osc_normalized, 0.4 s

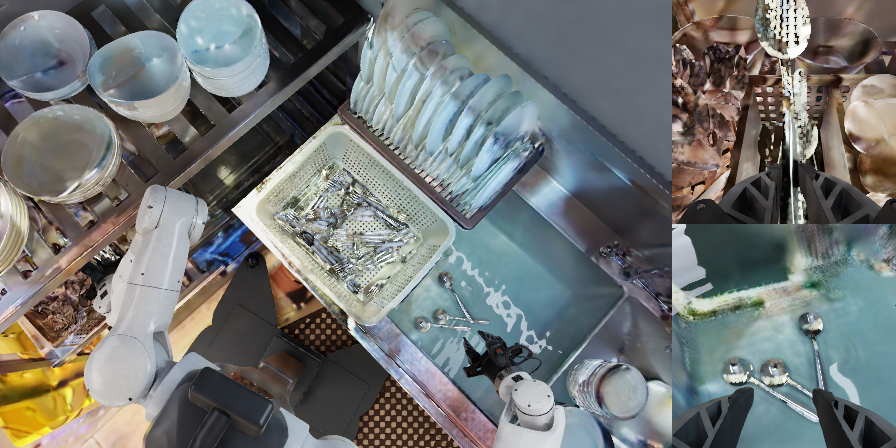R 352 -427 182, 38 45 -81, 77 -64 0, 41. L 91 548 147, 19 73 -66, 97 -25 -1, 10. Camera 233 -88 1367, 19 9 -98, 45 -89 0

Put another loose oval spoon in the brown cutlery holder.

[0.000, 0.000, 0.000, 0.000, 0.000, 0.000, 0.03, -0.009, -0.019, -0.187, -0.143, 0.080, 0.038, 1.00]
